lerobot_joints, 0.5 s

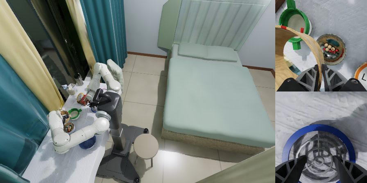R joints 22 -42 -64 -119 63 37 9, 283 -207 17, 1 7 -100, 99 -17 0, 47. L joints -29 -43 34 -102 -14 -4 -56, 456 120 216, 19 -24 -95, -58 75 -31, 3. Camera -374 658 1519, 10 -62 -78, -99 -16 0
{"right_j1.pos": 21.8, "right_j2.pos": -42.3, "right_j3.pos": -63.6, "right_j4.pos": -118.9, "right_j5.pos": 62.8, "right_j6.pos": 36.6, "right_j7.pos": 9.1, "right_grip.pos": 57, "left_j1.pos": -28.5, "left_j2.pos": -43.5, "left_j3.pos": 33.8, "left_j4.pos": -102.4, "left_j5.pos": -14.2, "left_j6.pos": -3.8, "left_j7.pos": -55.5, "left_grip.pos": 4}

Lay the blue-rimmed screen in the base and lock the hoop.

{"right_j1.pos": 27.2, "right_j2.pos": -41.1, "right_j3.pos": -64.1, "right_j4.pos": -121.4, "right_j5.pos": 63.2, "right_j6.pos": 38.6, "right_j7.pos": 12.0, "right_grip.pos": 2, "left_j1.pos": -28.5, "left_j2.pos": -43.5, "left_j3.pos": 33.8, "left_j4.pos": -102.4, "left_j5.pos": -14.2, "left_j6.pos": -3.8, "left_j7.pos": -55.5, "left_grip.pos": 0}
